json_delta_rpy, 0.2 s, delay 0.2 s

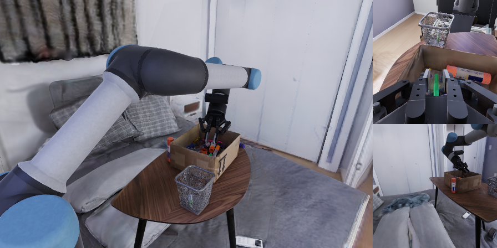R 612 6 126, -78 -25 -57, -31 95 -1, 22. Camera -88 -359 544, 75 51 -42, 57 -82 1

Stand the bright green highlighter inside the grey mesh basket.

{"arm": {"position": {"x": -7.9, "y": -2.7, "z": -5.9}}}
